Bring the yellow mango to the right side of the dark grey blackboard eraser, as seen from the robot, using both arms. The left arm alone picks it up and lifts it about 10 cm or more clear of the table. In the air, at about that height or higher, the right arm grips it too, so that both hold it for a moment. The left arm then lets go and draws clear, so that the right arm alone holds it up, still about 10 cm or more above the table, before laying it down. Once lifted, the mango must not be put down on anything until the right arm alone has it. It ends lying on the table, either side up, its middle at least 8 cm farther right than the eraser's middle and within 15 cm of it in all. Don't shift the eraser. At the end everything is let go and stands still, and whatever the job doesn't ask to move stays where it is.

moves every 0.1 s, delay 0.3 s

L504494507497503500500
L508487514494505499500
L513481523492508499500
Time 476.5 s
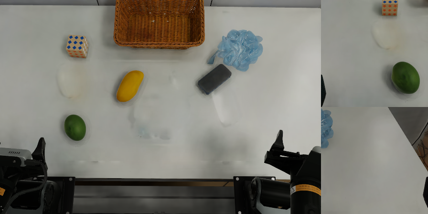C573 R583672282530548583595490471100 L419675284499555584600503499100

L517476531491509499500
L521478536491509499500
L523481537492509499500
L525486538492509499500
L528490538492509499500
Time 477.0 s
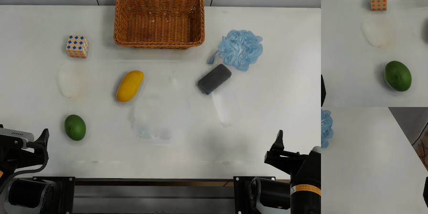C573 R583672282530548583595490471100 L423671290506565576599503490100

L530494537493508500500
L531497536493508500500
L530500535494506500500
L530502535494506501500
L532506533494506500495
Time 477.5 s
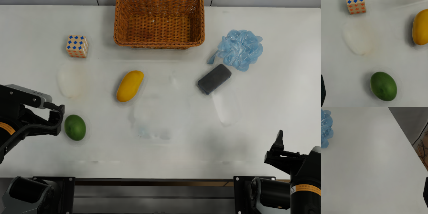C573 R583672282530548583595490471100 L434667305515575564597501477100

L532508532494506501495
L533511530495506501500
L534513528495505501500
R496499503500499504500 L535516526495505501500
R492498507499499508500 L535516525496505500500
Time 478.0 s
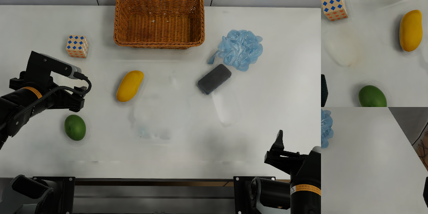C573 R583672282530548583595490471100 L446671317517583553595501467096

R486497512498498515500 L534519523496505501500
R481495516498498519500 L534521521496504501500
R479493518498499522500 L534523519496504501500
R477492519497499523500 L534524518496504501500
R477491520497499523500 L533526516496504501495
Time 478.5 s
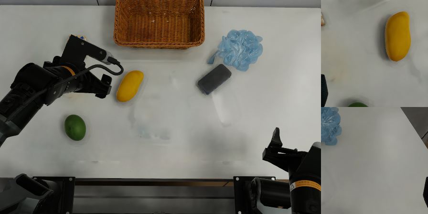C573 R581672284524553582596500472100 L459680327518588543591500460096

R477491520497500522500 L532527515497504501495
R484492514498501515500 L522517510
R485493513498501513500 L520516508499502500500
R486493512498501512500 L519515507499502500500
R486494513498501512500 L520517507499502500500
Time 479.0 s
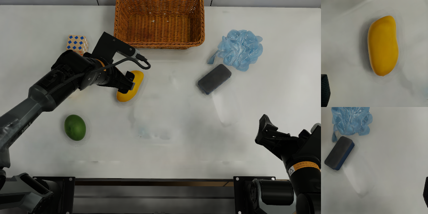C573 R572671291505563578592528472100 L472692332518592534589500454092

R491494510499501509500 L515511506
R492494509499501508500 L512510505500501500500
R493494508499502507500 L510509504
R493494509499501506500 L510509504
R493494508500501505500 L509508504500501500500
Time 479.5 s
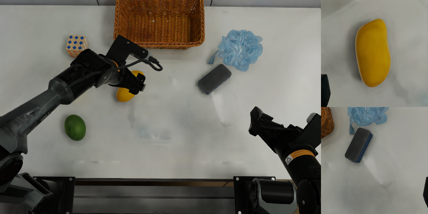C573 R566671294495567574586540469100 L477699333517594531587500451092

R495494507500501504500 L508507503
R496494507500501504500 L508507503
R496495507500501504500 L508506503
R496495507500502504500 L508506503
R497495506500501503500 L506504503
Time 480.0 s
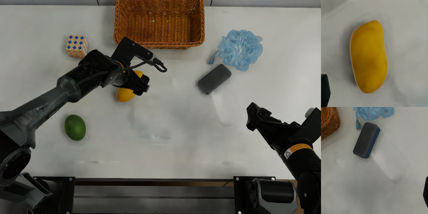C573 R563671296490568572582546467100 L480703334516594529587500450092

R498494505 L505502503
R500495505 L503501502
R501495504 L503500502
R502495504 L503500502
R502495504 L503500502
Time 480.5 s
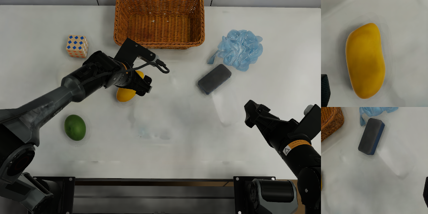C573 R562670297487569571580550466100 L481705334517594529587500450092

R502496503 L503500501
R501498502 L502499501
hold
hold
hold
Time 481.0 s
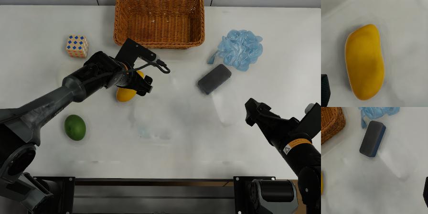C573 R562669298488569572580550466100 L482705334517594530587500450092

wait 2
L496506499
L492512498
L487523497499498501500
L483531495499497501500
L483536496499497501500
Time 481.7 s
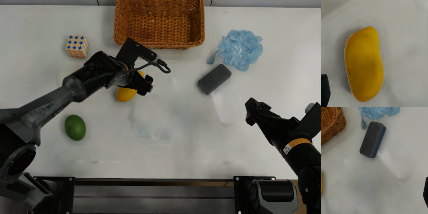C573 R562669298488568572580550466100 L482705334518594531587500450092

L485537496499496500500
L489538497499497500500
L491538498
L493536499499498500494
L495534499499499500494
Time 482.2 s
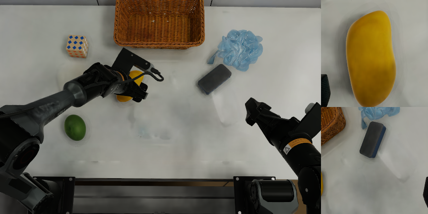C573 R562669298488568572580550466100 L477718333516594531588500453092

L495528498500499501488
L496522498500499501488
L495513498499499500488
L496507498499499500488
L496504497499500500488
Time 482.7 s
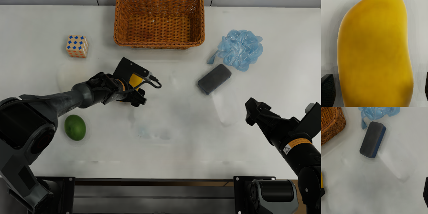C573 R562669298488568572580550466100 L476731333516594531589500454079

L496503496499499501488
L495503496499500501488
L495504496499499501488
L495503497499500501488
L496503496498500501488
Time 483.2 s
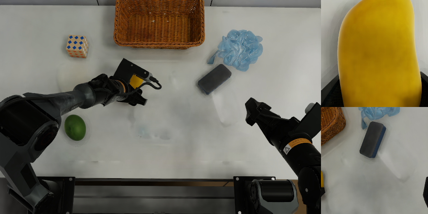C573 R562669298488568572580550466100 L476733334516593532589500454060

L496503496498500501494
L496503497499500501494
L496503497499500501494
L497503497499500501504
L497503497
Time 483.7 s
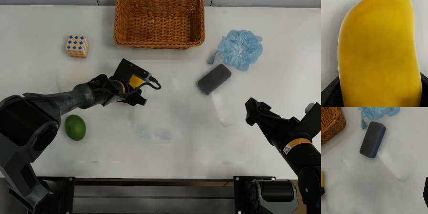C573 R562669298488568572580550466100 L476733334517593532589500454057

L498502498
L498493499499499502500
L498484501
R497500503498501504500 L499471503
R493500507496503509500 L504458507502501500500
R487499511492504514500 L513447511504504498500
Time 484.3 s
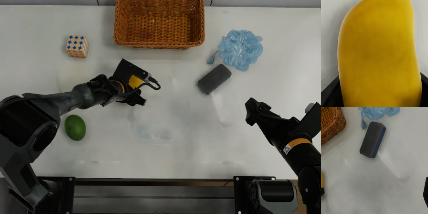C573 R562669298488568572580550466100 L475732333516594531589500454058

R483498514490506519500 L517443512506506496500
R480499515489507520500 L522445507505512496500
R479501514487508521500 L527448502505517496500
R477502513486508520500 L532455500506522496500
R476502514486508519500 L534460499506524495500
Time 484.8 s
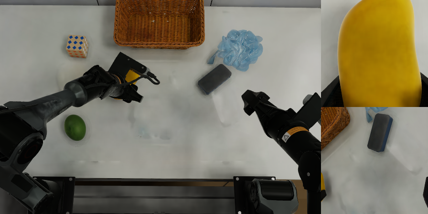C573 R559669302481572567570557458100 L474720332512595528587503451058

R475503513485508518495 L534465499507525495500
R475504514485509518495 L534468498508526495500
R473504514484510517500 L535470498509526495500
R472505513484510516500 L535472498509525495500
R471507512483511515500 L535473499510525494500
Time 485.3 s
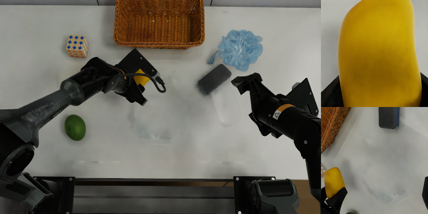C573 R550671308470578554549562438097 L482709329521595524569503428058

R471508512483511515500 L534474499510525494500
R470509511482511514495 L534475498511525494500
R469510510481512513495 L535475498511524494500
R470510508482512511500 L533477499511522494500
R473509506484511509500 L531479500510520494500
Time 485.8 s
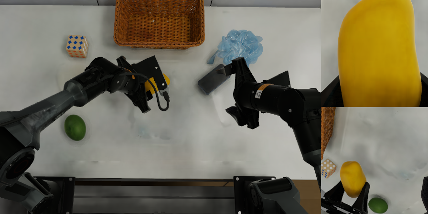C573 R540675314461583540526552419095 L491705326531593521539507408058

R477508504487509508500 L527481501510516494500
R481507502489507506500 L524482503509513494500
R484505501491505505500 L522482504508510494500
R486504500493504504500 L521482506508508493500
R488503500494504504500 L520482507508506493500
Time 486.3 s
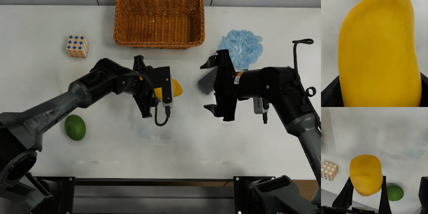C573 R529680318456585527508534406091 L499702322539591517511514402058

R489502500494504503500 L519482507507506494500
R490502500494504503500 L519483507507505494500
R490502500494503503500 L518483506507505494500
R492501499495503503500 L517483506506504494500
R494500498497502502500 L515483507506502494500
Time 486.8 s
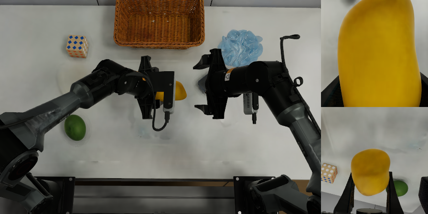C573 R525683319454586522502526404091 L502701321542589516501517402058

R496499498 L514484508505501495500
R497498498 L513484508505500495500
R498498498 L513484508505500495500
R498498498 L513484508505500495500
R498499499 L510486507504499495500
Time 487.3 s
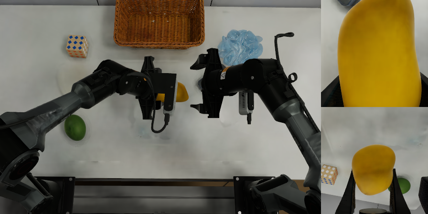C573 R523684319454586520499523403091 L503701321543589515496519402058

R499499498 L506491505503499497500
L503495502
L502496500
L500497500
L500498501
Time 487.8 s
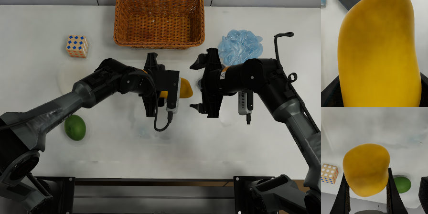C573 R522684319453586520498522403091 L506698323547587519497523403058

L499498501
hold
hold
hold
hold
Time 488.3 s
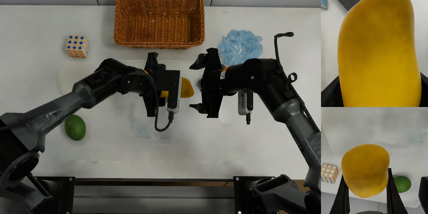C573 R522683319453586520498522403091 L507698323547586519497523403058

hold
R493509503
R488517506500499501500
R487521508
R489522508500500501494
R491520507501500500494
R492517506501500500488
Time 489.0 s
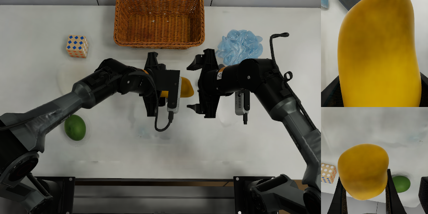C573 R520686319452586519499521402091 L507697323547586519497523403058

R494515506501500499491
R495513505
R496513504
R496512503
R497512503501500500494
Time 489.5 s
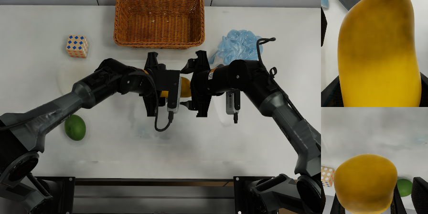C573 R516691321452585519499521402077 L507697323547586519497523403058

R497512503501500500494
R498509503501500499488
R499507502501500499488
R500505502500500499488
R501505501500500499488
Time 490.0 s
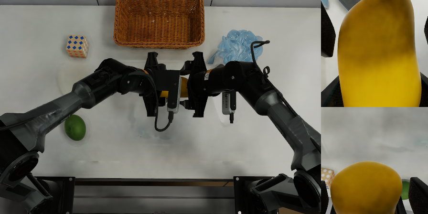C573 R515694322451585519499521402070 L507697323547586519497523403058

R501506500500500499488
R501506500499500499488
R501505500499500499488
R501505499499500499494
R501505499500500499494
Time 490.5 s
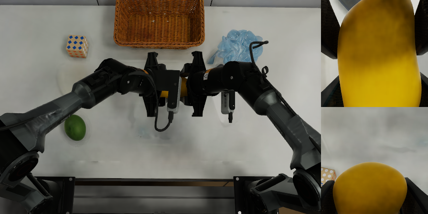C573 R514694323451585520498522403056 L507697323547586519497523403058

R501504499500500499494
R502504499499500499504
R502503499
R501503499
R501502499
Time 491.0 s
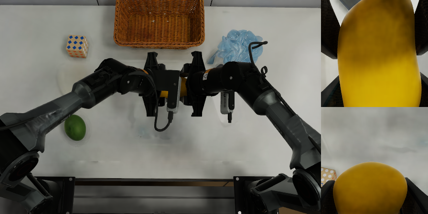C573 R514695323451585520498522403055 L506698323547586519497523403058

R501502499
R501502499
R501501499
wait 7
L501499500500500499532
L501499500500500499532
L500500500500500500519
R497491503503500502500 L499506500
R497490504503500503500 L498507500
R497491503503500502500 L498507500
